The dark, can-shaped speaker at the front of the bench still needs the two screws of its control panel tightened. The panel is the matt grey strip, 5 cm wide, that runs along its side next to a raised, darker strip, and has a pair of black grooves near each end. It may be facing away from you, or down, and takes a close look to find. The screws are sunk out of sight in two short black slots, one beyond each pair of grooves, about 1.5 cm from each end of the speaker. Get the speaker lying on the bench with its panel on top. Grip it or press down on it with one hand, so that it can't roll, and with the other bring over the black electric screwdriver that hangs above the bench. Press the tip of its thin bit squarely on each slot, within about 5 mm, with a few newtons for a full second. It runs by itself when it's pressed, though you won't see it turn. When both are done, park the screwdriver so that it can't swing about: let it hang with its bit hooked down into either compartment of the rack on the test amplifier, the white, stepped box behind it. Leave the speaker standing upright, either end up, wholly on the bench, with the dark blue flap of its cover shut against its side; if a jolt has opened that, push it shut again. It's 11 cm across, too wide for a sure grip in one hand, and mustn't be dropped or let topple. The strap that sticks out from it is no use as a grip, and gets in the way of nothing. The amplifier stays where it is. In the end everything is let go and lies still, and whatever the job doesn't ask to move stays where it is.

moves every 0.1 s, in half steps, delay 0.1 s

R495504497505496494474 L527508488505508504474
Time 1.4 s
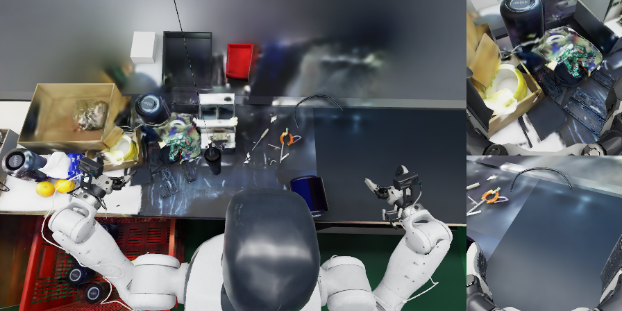C572 R623755318467528590594501534121e604766199 L401749326539527588591500459120e421772219

R489510495511492485474 L553516476509516509474
R487512494514490484482 L567524469510520507482e501478417
R493508497508494493500e496496489 L544516481505512503500e483472424
R493508497508494493500e500492485 L547530475501514507500
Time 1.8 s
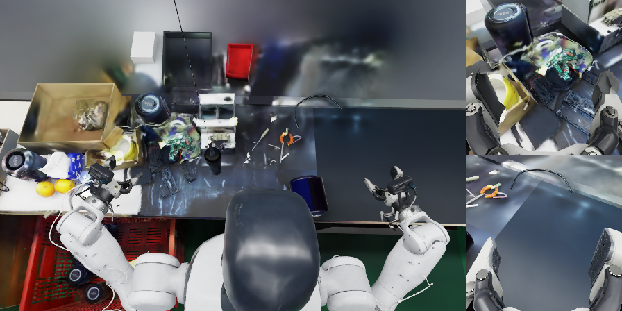C572 R621756317465524590592490539096e601768199 L409750322546523586587507452095e422770211

R488516492509490485500 L558524474508518511500
R486518491512490484500 L574534464506522511500e454420404
R491510496506494492500 L550528473502516505500
R488518492502492490500 L547524475502514505500
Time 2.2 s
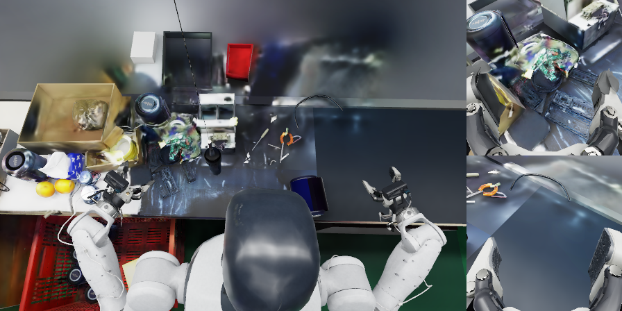C572 R619757316462520590588478542096e602766195 L420754317553521582581516443095e415758194

R487514494510490487500e519466469 L556522475507516508500e489464466
R485520491509490485500 L572526468509520509500e490462464
R490518493504494491500 L546518477505514504500
R490512493507492490500e509482486 L545516479505514504500
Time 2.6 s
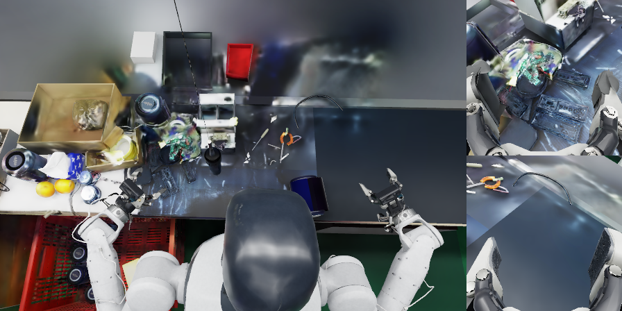C572 R617759315458518589583468545096e604761191 L430758312561519577573524436095e414752188

R488514492511490485500e509482486 L556520475509518509500e504490486
R486518491509490485500 L570522469510520507500e504484482
R492512494506494492500 L545516479505512504500
R491510496509494491500e516474485 L545514479505512504500
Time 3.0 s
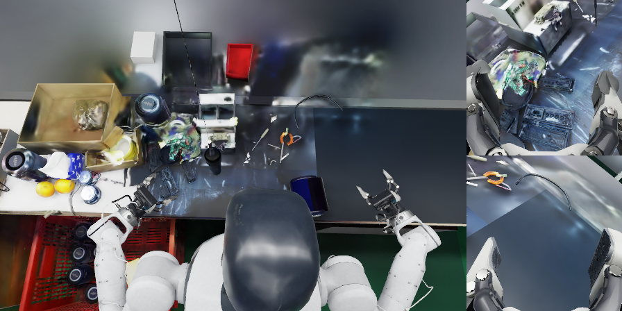C572 R615761313455516588577457548096e606759189 L441761308568519571564532430095e414750186

R487512494510492487500e526462481 L556518475508516506500e479468488
R483522490508488484500 L569520470510520507500e464456488
R490516493505492489500 L547520475504514506500
R492512494507492490500e527462488 L546516477505514504500
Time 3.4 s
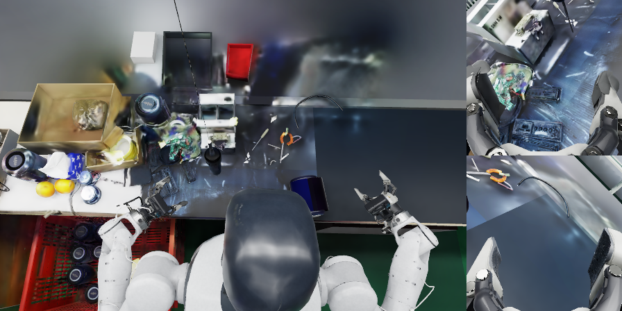C572 R613763312451514586569446548096e609754186 L451764303574518565555539426095e410745184

R488512492510490487500e532454488 L557518473509518509500e463466505
R484524488508488484500 L570520469510520507500e454460509
R490518493505494489500 L548518474505514504500
R489512495507494490500 L547516480505514504500
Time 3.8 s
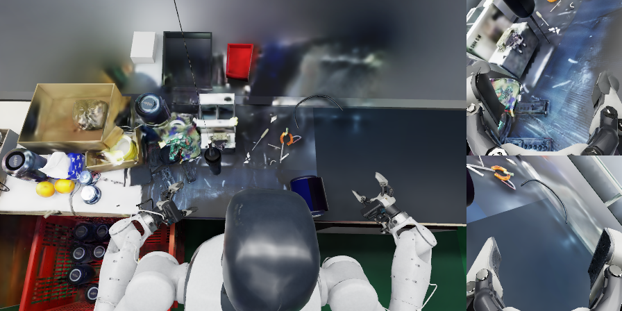C572 R611765311447512584561437547096e613749185 L461768299579518558545546424095e405740185

R486512491511490485500e511486501 L559516481509518509500
R486516491512488484500e514484502 L575516477511522510500
R492514494504494491500 L546508486507512503500
R490514493505494489500 L547506489511510505500
